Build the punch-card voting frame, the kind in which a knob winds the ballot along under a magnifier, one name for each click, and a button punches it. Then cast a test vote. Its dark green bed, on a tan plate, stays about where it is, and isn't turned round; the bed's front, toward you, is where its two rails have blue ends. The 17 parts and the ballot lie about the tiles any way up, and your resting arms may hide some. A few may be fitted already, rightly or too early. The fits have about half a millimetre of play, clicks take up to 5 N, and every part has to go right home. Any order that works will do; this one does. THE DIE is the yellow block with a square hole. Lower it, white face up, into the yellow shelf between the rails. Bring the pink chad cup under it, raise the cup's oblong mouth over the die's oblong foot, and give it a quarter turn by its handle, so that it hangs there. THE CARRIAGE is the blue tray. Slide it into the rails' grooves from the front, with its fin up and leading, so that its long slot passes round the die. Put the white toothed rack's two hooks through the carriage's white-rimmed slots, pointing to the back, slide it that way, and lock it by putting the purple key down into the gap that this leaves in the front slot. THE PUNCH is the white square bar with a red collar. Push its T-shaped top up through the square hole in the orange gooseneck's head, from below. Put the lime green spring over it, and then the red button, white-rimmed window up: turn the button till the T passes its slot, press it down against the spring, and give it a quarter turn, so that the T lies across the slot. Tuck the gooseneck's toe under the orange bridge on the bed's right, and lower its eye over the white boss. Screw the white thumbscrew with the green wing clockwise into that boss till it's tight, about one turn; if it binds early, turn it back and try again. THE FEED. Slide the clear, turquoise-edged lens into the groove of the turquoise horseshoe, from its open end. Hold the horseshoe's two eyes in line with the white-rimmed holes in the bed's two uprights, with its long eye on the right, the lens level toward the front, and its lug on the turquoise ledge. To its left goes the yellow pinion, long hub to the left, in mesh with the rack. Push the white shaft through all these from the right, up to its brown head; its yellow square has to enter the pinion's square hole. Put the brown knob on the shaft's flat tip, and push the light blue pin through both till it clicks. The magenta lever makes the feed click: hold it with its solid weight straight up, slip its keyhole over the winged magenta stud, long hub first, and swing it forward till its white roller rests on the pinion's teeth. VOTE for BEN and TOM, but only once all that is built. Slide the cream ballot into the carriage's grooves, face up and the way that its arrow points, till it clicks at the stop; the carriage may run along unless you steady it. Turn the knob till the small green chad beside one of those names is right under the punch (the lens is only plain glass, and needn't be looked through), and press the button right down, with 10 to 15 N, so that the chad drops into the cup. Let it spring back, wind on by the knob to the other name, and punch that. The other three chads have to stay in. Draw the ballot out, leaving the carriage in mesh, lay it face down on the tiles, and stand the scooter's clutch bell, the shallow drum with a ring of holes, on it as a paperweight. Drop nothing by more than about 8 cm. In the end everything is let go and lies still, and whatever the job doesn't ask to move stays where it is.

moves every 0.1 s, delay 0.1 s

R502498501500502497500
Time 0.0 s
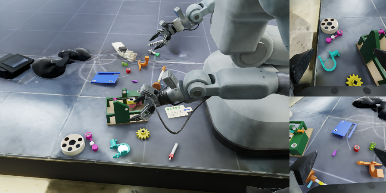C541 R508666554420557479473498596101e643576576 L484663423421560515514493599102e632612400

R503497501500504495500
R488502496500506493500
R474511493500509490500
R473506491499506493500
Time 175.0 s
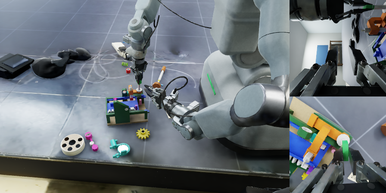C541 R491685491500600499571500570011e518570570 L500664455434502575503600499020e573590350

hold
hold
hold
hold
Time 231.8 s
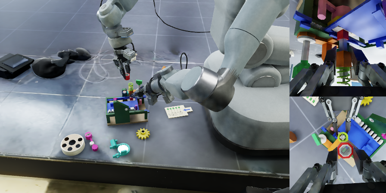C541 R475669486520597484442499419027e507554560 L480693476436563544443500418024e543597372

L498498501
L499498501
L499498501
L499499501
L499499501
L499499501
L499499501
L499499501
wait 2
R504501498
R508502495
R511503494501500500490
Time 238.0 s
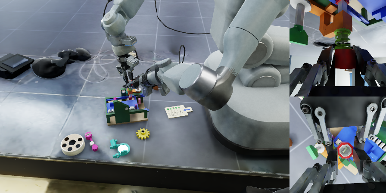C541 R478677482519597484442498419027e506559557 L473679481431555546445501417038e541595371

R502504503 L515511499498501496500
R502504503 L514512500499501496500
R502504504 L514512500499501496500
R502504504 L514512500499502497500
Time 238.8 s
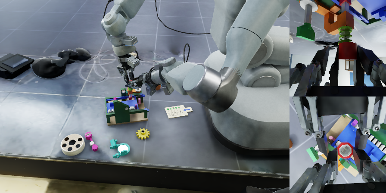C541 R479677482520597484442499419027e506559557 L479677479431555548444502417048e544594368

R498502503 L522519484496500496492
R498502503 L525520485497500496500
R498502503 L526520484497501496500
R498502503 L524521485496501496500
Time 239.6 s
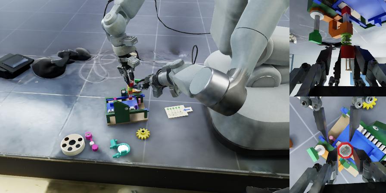C541 R479677482520597484442499419027e506559557 L486676475432554549444503417041e547592363

R498502503 L517520483496500497500
R498502503 L516521484496499496500
R498502503 L513520486496499496500
R498502503 L512520487496500496500
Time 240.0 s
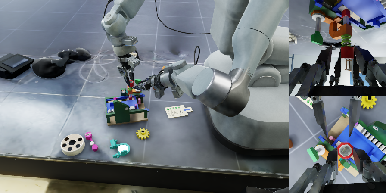C541 R479677482520597484442499419027e506559557 L488676475432554548444503417041e548592362

R498502503 L511520487496500497500
R498502503 L510520487496500497500
R498502503 L510521486495500496500
R498502503 L507514489497500497500
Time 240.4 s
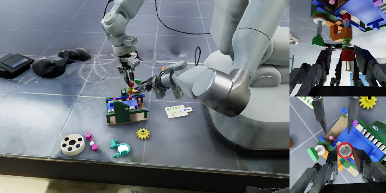C541 R479677482520597484442499419027e506559557 L489680472433557547444502417041e548592362

R498502503 L504507495
R498502503 L502505497
R498502503 L501503499
R498502503
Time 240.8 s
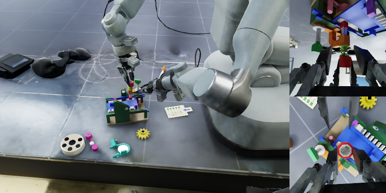C541 R479677482520597484442499419027e506559557 L490681471433558547444502417041e549592362

R498502503
R498502503
R498502503
R497502504501499500490 L496508502499499501500
R497502504 L491517504
R496503505501499500490 L489521505499498500500
R496503505 L488519502
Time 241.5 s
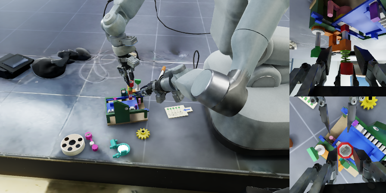C541 R479677482521597485444499417027e506559557 L487687473433559545445501417041e548595366

R496503505 L491511502
R496503506502499501490 L492509500500499501500
R495503506 L493509502
R495503506 L493509502500499501500
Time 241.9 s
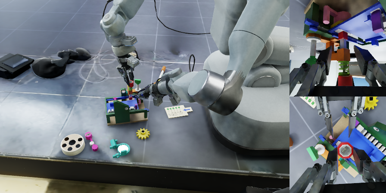C541 R479677482521597486445500416027e506559556 L485691474432559545445501416041e547597369

R495503506 L493507501
R495503506 L495505501
R494503507501499501490 L495503502
R494503508 L494502503
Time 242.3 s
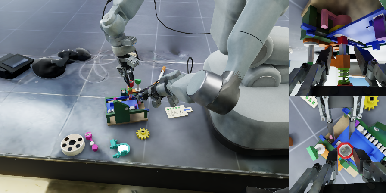C541 R479677482522597486446500416027e506559556 L484694475432558544446500416041e546599371

R493504508 L494502503
R493504509502499501490 L494502502
R493504509 L495501501
R493504508 L497499501
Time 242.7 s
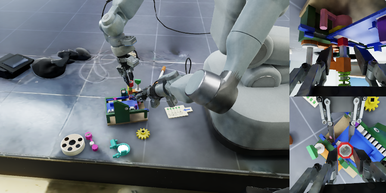C541 R478677482522596486448500415027e506559555 L482695475432558544446500416041e546600372

R494504508 L498499500
R494504509 L498498501
R494504509 L498498501
R494504508 L498498501
R494504508
R494504509
R494504509
R494504508
R494504508
R494504509
R494504509
R497500504 L498502502499499500492
R500496500501500500490 L495504503499499500492
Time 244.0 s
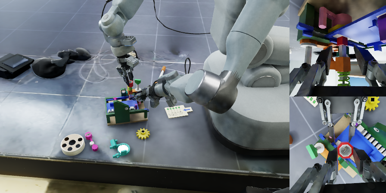C541 R478677482522597486447500415027e505559555 L481695476431558543447500415038e546600373

R500492500 L495505503500500500492
R499490501 L495507501
R498488501 L495506501
R498486501 L496504502
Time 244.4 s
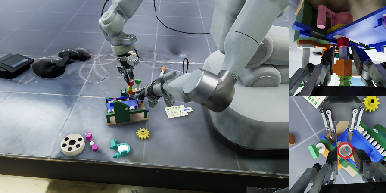C541 R479674482523597487448501415027e505557555 L479697478431558543447500415031e545601375

R493486503 L497504500
R489489506 L499503500
R489492508 L499502499
R489493507 L499502500
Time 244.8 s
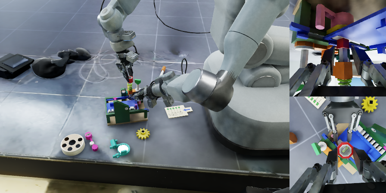C541 R477671484523597487448501414027e505555557 L479697478431558543447500415030e545601376

R491494505501501501490
R491495505
R491496506
R490496507500501502490
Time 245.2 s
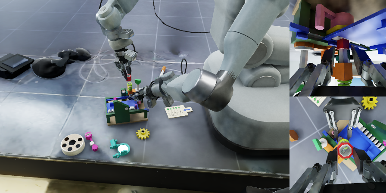C541 R476670485522597488448501415027e505554557 L478698478431558543447500415030e544602376

R490497506
R493497504
R495497502
R496498501
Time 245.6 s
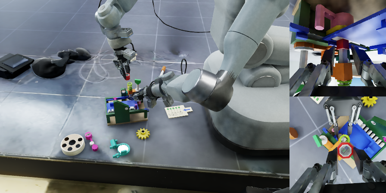C541 R474669486521597487447500415027e506554558 L478698478431558543447500415030e544602376

R496498501
R496498501
R496498501
R498499501
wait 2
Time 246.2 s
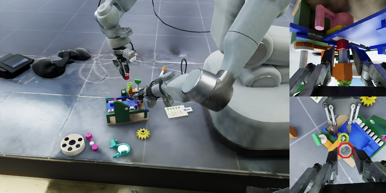C541 R473669487521597487447500415027e506554558 L478698478431558543447500415030e544602376

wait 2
L500500500500500500495
L500500500500500500495
L500500500500500500494
L500500500500500500494
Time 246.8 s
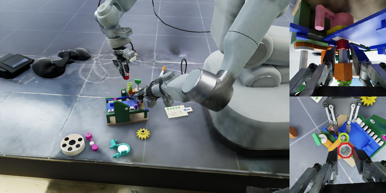C541 R473669487521597487447500415027e506554558 L478698478431558543447500415024e544602376

L500500500500500500494
L500500500500500500494
L500500500500500500495
L500500500500500500495
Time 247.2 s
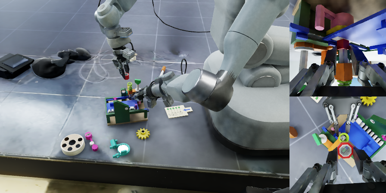C541 R473669487521597487447500415027e506554558 L478698478431558543447500415023e544602376

L500499500500500499507
L500498500
L500496500
L500495500
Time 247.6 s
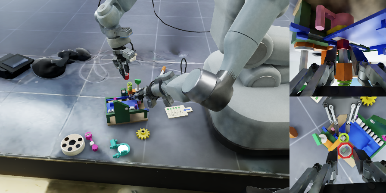C541 R473669487521597487447500415027e506554558 L478697478432559543447500415023e544601376

L500495500
L500495500
L500497500
hold
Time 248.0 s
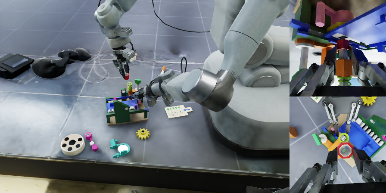C541 R473669487521597487447500415027e506554558 L479696478432559543447500415023e544601376

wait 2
L500497500
L500496500
L500496500
L500496500
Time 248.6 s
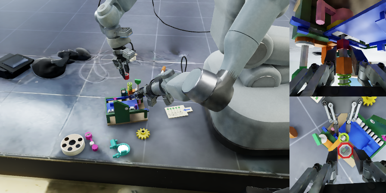C541 R473669487521597487447500415027e506554558 L479695478432559543447500415023e544600375

L500496500
L500497500
L500498500
hold
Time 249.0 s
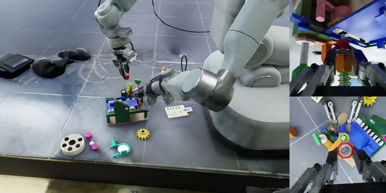C541 R473669487521597487447500415027e506554558 L479694478432559543447500415023e544600375

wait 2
R503501498
R507503495500501500490
R510504492
R512505492499500499490
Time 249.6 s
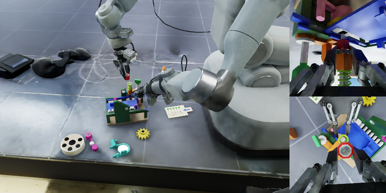C541 R475669485520597487446500416027e506554558 L479694478432559543447500415023e544600375

R508506495
R504507498
R502507499
R501508500
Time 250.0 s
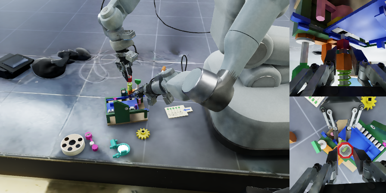C541 R477671484521597486446500416027e506555558 L479694478432559543447500415023e544600375

R501508500
R500508501
R500508500
R500508500
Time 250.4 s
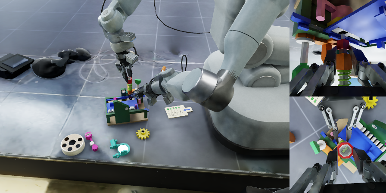C541 R477674484521597486446500416027e506557557 L479694478432559543447500415023e544600375

R501507500
R501507501
R501507500
R501506500
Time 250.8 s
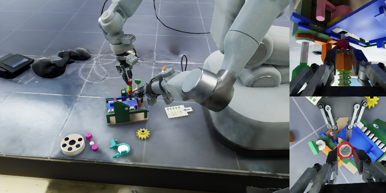C541 R477676484521597486446500416027e506558556 L479694478432559543447500415023e544600375

R501505500
R501506501
R501506501
R500505501
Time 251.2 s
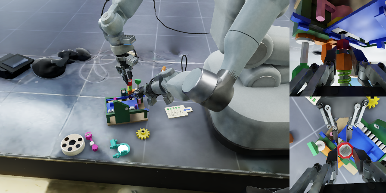C541 R477677484521597486446500416027e506558556 L479694478432559543447500415023e544600375

R500503501
R500502501
R500502501
R500502501
R500502501
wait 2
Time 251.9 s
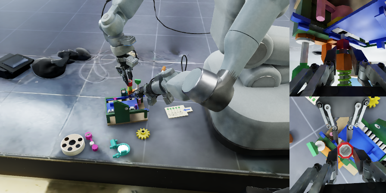C541 R477678484521597486446500416027e506559556 L479694478432559543447500415023e544600375

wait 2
R500502500
R500504500
R500504500
R500504500
R500503500500508500490
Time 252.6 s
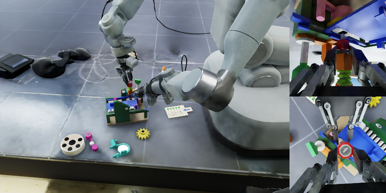C541 R477679484521597486447500415027e506559556 L479694478432559543447500415023e544600375

R500502500500516500490
R500502500500518500490
R500502500500517500490
R500502500500517501490
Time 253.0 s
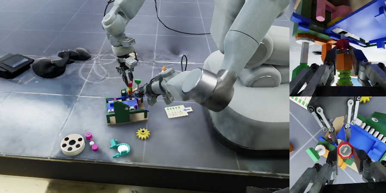C541 R478679484518597482428501431027e508561560 L479694478432559543447500415023e544600375

R500502500500518501490
R500502500500518500490
R500502500500518500490
R500502501500517501490
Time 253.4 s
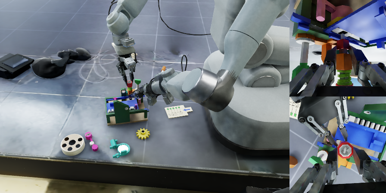C541 R479679484513597478412501452027e511563564 L479694478432559543447500415023e544600375

R500502501500517501490
R501502501500518500490
R501502501500518500490
R500502501500517500490e506503508
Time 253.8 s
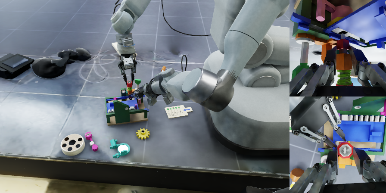C541 R479679484506597476403501477027e515565569 L479694478432559543447500415023e544600375

R501502501500517500490e505502506
R500502501501517501490
R500502501501517501490
R501502500500517500490
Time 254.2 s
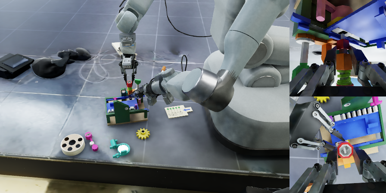C541 R480679483500597475400501504027e516564571 L479694478432559543447500415023e544600375

R500502501501515501490
R500502501501516501490
R500502501501516501490e492484494
R501502501501515501490e494490495
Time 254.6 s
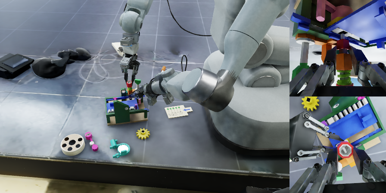C541 R481679483494597476405502530027e513557569 L479694478432559543447500415023e544600375

R501502501501516501490
R501502501501517500490
R501502500500517500490e500502499
R500502500500509501490e498499498
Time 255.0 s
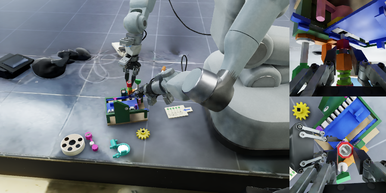C541 R481679482488597479415501553027e512556569 L479694478432559543447500415023e544600375

R500502501
R500502501
R500502501
R500502501
R500502501
R500502501
R500502501
R500502501
R500502501
R500502501
R500502501
R500502501
R500502501 L500500500500500500514
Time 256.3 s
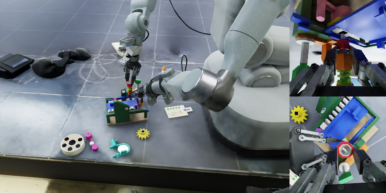C541 R481679482487597479416501554027e512556569 L479694478432559543447500415023e544600375

R500502501 L500501500500500500509
L503502499500500500505
L505503497
L511502493
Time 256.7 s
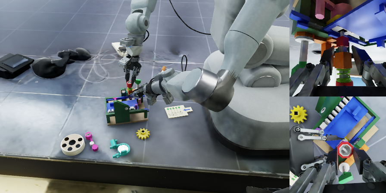C541 R481679483487597479416500554027e512556569 L478694478431558543447500415033e545600374

L516500491
L514500495
L517494493
L522487488
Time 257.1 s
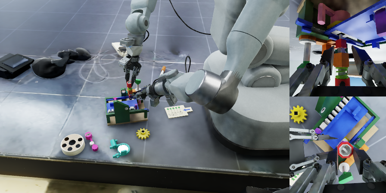C541 R481679483487597479416500554027e512556569 L483692474431558543447500415033e546599371

L518493492
L510499501
L504502502
L503502501
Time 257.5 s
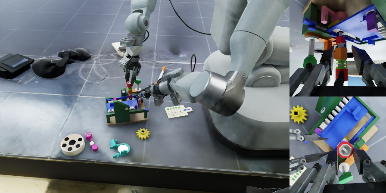C541 R481679483487597479416500554027e512556569 L487690472431558543447500415033e548597367

L503502501
L503502500
L502502500
L501501500
hold
R500498500
